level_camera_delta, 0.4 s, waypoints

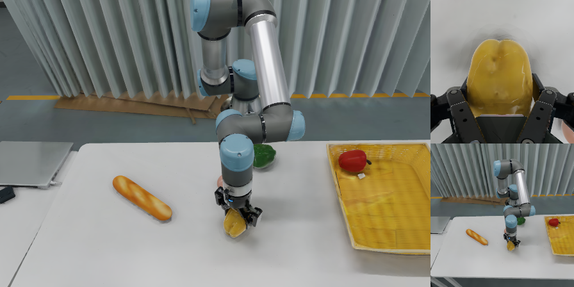R 19 792 476, 0 100 0, -79 0 61, 70. Camera 824, -4 70 71, 100 6 0

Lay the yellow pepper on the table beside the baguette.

R493461506500500500460
